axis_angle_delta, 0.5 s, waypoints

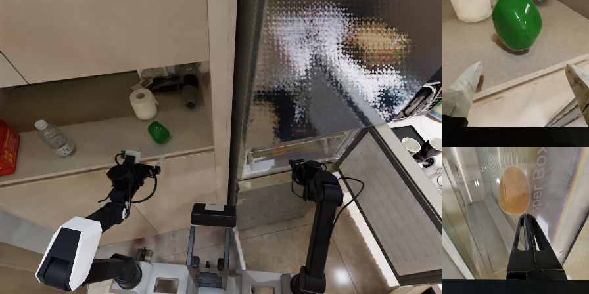R 513 -332 64, 88 24 -42, -41 -10 -91, 0. L 355 268 317, 96 -14 -22, -15 -99 -1, 100. Camera -94 -30 1048, 57 4 -82, 6 -100 -1

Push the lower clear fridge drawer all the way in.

right position: 1.6 0.3 1.5; rotation: 0.11 -0.99 -0.02 3.5
left position: 0.0 0.0 0.0; rotation: -0.08 0.07 -0.99 0.1; gripper: 10.1
